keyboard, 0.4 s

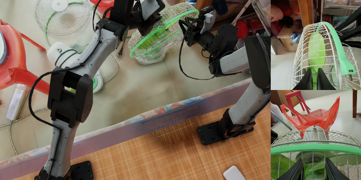R 186 724 444, -60 19 77, 79 26 55, 29. L 82 702 450, 77 48 43, 48 1 -88, 9. Camera 817, 0 97 24, 100 0 0

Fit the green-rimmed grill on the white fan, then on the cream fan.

R> f1 w1 x29 L> d1 x1
